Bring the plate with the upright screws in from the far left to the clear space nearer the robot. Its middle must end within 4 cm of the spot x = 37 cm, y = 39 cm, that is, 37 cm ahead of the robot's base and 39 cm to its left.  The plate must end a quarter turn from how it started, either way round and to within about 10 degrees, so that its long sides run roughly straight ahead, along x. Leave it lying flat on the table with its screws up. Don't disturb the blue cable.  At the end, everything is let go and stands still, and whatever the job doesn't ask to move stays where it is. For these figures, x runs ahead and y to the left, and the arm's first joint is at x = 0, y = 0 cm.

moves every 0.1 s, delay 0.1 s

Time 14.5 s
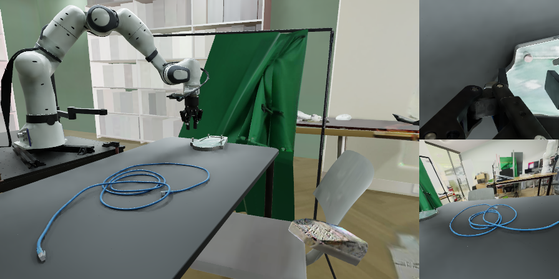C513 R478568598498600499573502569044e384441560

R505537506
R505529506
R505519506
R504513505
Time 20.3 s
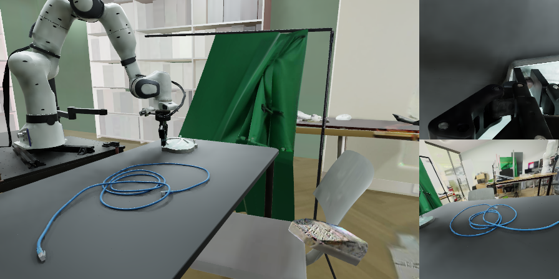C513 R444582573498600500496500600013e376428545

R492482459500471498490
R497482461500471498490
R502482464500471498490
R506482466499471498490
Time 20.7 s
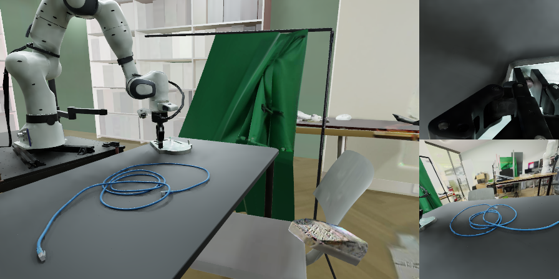C513 R442582562498600501469499595013e376427539

R510482469499471498490
R514483472499471499490
R517483476499472499490
R520485479499473499490
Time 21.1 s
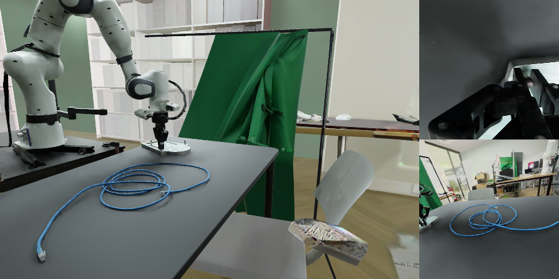C513 R445581554499600501444499583013e376427533

R520487482499476500490
R520488484499477501490
R519489486498480501490
R518489488498481501490
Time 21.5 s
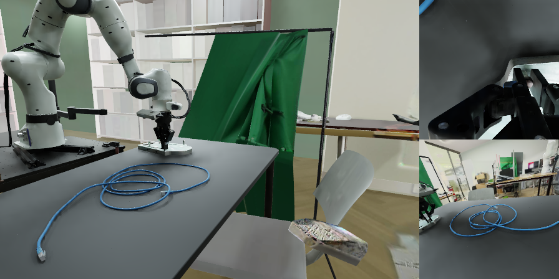C513 R450580549501600501428499569013e377428529

R517489489498485501490
R517489489498489501490
R515489490498493501490
R515489490498495501490
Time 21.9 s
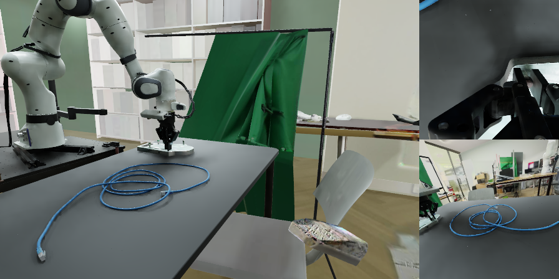C513 R454580547500600501420500559013e378430527

R513489491499497501490
R512488491
R510489492
R508489493
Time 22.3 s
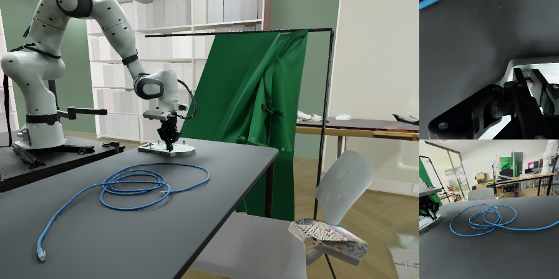C513 R456580546500600501418499557013e379431526

R505492495
R502494496
R500495497
R498497498
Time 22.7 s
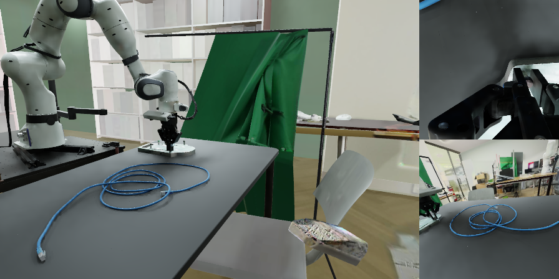C513 R456581546499600501418499557013e380431526

R497498499
R496499500
R495499500
R495499500
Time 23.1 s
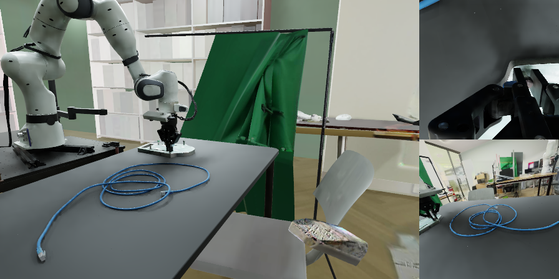C513 R456582546499600501418498557013e380432526

R495499500
R495499500
R495499500
R495499500
